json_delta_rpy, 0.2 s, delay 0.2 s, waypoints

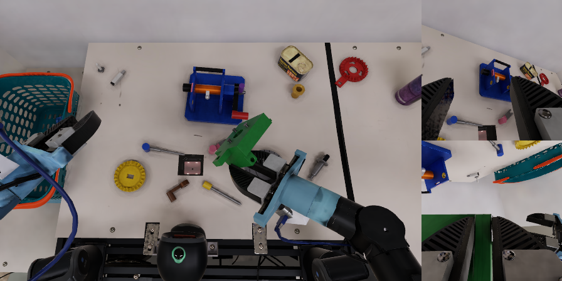R 207 -77 193, 49 79 -37, -78 59 22, 18. L 267 211 271, 83 -39 -41, -11 -83 55, 61. Camera 109 -27 685, 29 1 -96, 1 -100 -1

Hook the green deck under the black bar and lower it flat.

{"right": {"position": {"x": -0.3, "y": -0.1, "z": 1.0}, "rotation": {"roll": 0.1, "pitch": 0.0, "yaw": 0.1}, "grip": 0.00}, "left": {"position": {"x": -27.2, "y": -144.3, "z": -6.1}, "rotation": {"roll": -23.4, "pitch": 15.6, "yaw": -29.9}, "grip": 0.64}}
